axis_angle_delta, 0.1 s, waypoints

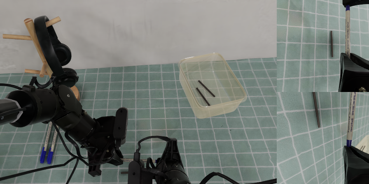R 229 -10 90, 60 3 -80, 80 -9 60, 0. L 239 106 94, -18 -45 -87, -98 6 18, 8. Camera 35 38 641, 60 2 -80, -1 -100 -4

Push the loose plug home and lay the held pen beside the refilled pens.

right position: -1.1 -0.6 1.0; rotation: 0.69 0.09 0.72 6.1
left position: -1.1 -1.4 0.7; rotation: -0.68 0.57 -0.46 2.8; gripper: 0.0
